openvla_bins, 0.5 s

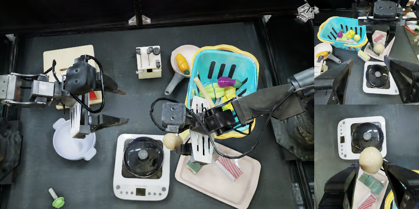R 49 91 745, -54 35 76, 6 -89 45, 42. L -74 4 653, 87 13 48, 9 91 -40, 58. Camera 890, -1 -40 -92

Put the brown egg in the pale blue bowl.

96 98 116 134 85 129 62 128 128 128 128 128 128 255
